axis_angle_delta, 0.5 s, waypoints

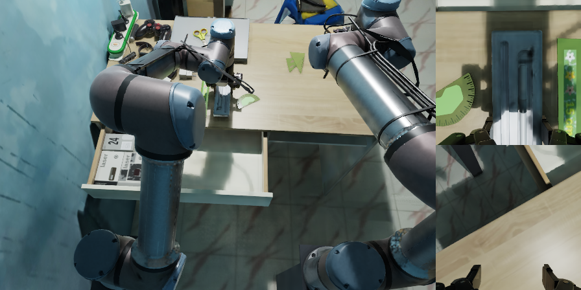R 558 -339 206, 2 1 -100, 53 85 2, 76. L 646 31 22, 0 0 -100, 3 100 0, 59. Camera -84 -6 997, 45 4 -89, 5 -100 -2

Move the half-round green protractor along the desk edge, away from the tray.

right position: 1.7 8.5 -4.0; rotation: -0.03 0.03 1.00 41.5; gripper: 6.6
left position: -2.9 6.0 10.6; gripper: 7.2
